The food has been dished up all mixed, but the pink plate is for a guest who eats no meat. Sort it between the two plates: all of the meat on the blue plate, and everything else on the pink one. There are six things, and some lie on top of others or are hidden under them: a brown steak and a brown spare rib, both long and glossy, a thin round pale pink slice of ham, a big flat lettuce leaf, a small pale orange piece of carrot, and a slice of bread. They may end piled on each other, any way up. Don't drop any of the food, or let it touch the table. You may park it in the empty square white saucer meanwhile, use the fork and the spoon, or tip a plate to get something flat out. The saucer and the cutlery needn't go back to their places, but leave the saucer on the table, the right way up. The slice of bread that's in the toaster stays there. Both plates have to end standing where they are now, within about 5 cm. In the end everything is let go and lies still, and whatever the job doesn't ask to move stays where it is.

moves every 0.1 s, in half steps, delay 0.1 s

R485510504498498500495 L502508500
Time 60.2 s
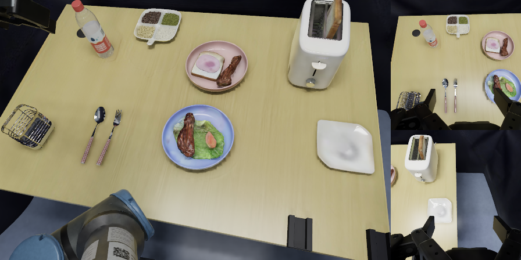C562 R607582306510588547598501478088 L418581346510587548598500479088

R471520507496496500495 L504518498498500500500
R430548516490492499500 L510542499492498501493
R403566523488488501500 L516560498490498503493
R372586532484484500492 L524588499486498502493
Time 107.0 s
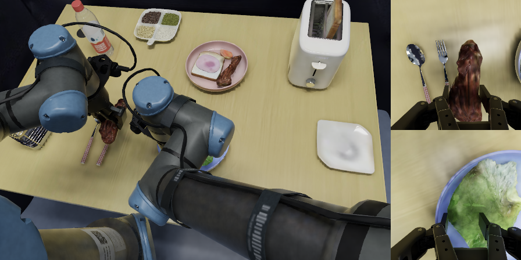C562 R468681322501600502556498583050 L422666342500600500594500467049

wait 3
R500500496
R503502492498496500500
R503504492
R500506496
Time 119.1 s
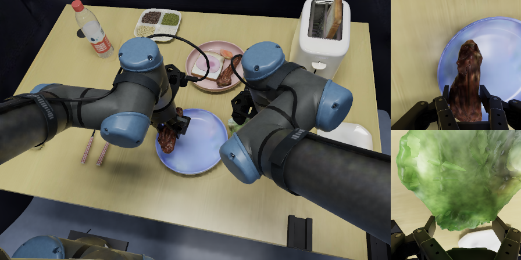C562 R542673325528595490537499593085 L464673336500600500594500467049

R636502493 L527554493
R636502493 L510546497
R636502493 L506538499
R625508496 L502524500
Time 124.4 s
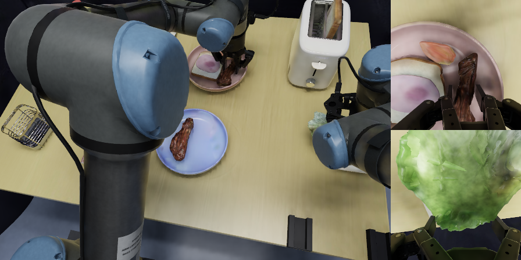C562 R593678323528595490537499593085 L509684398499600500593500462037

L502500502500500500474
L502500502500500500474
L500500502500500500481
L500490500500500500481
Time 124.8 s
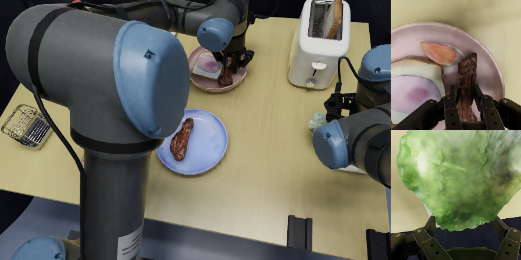C562 R593678323528595490537499593085 L510684399499600500593500462031

L500480500500500500481
L500458500
L500440502
L500436502
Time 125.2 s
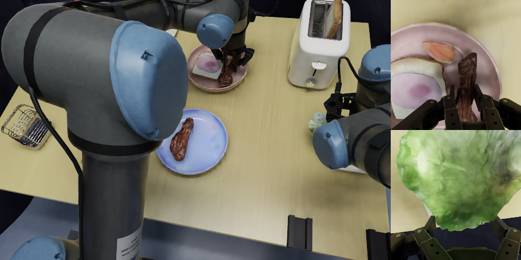C562 R593678323528595490537499593085 L509681398499600499593500462031

L500442502
L500464502
L500482502
L500494502
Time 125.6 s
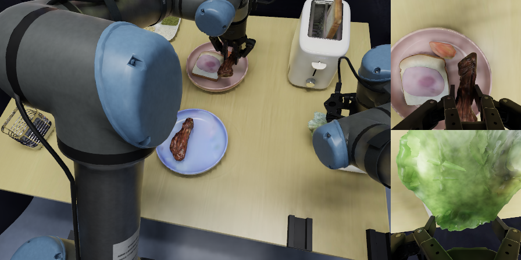C562 R593678323528595490537499593085 L510672399499600499593500462031

L500496502
L500496502
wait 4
L494496481
L486492462500498500490
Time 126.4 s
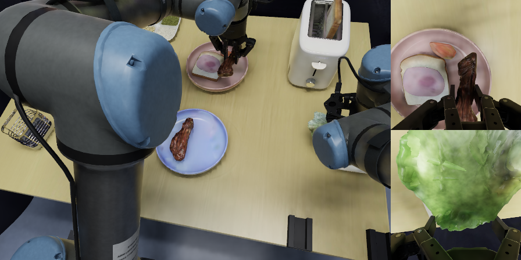C562 R593678323528595490537499593085 L509672399499600500593500462031

L471486418500494500490
L462482389500492500490
L450488359500490500490
L446494355500490500490
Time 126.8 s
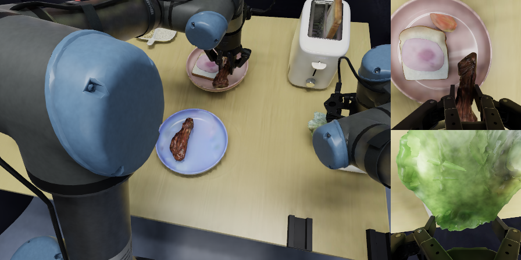C562 R593678323528595490537499593085 L504669384499600500594500466031

L441500348500488500490
L441498348500490500490
L444506355500490500490
L449512363500492500490
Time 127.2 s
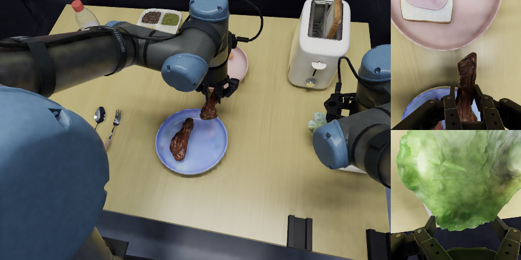C562 R593678323528595490537499593084 L493669357499600500596501472031

L462530393500494500490
L472542412
L484556450
L492558467
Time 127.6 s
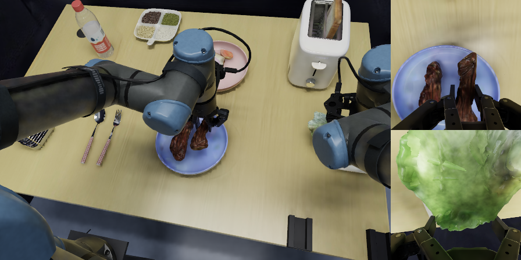C562 R593678323528595490537499593084 L486674338499600500597501475031

L497550490
L499542492
L500526496
L500520496
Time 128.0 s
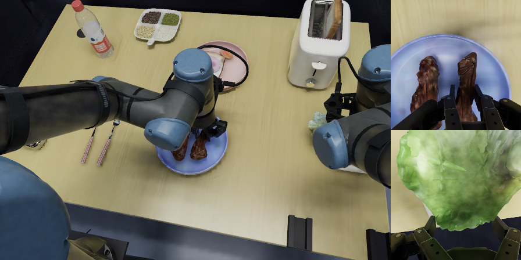C562 R593678323528595490537499593084 L486682336499600500597500475031

L500510496
L500508496
L500504496
L500504498
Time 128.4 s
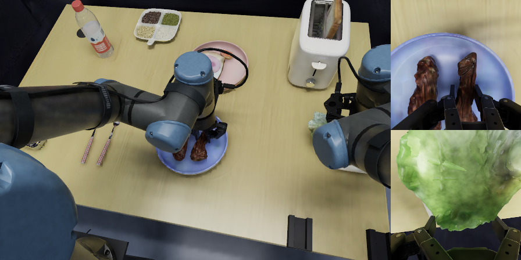C562 R593678323528595490537499593084 L486683336499600500597501475031

L500504498
L500504498
hold
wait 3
L500498500500500498514
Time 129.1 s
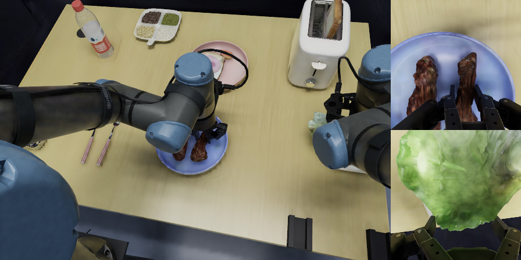C562 R593678323528595490537499593084 L486684336499600500597501475031

L500498500500500500511
L500482502500500500511
L500466504500500500505
L502446516
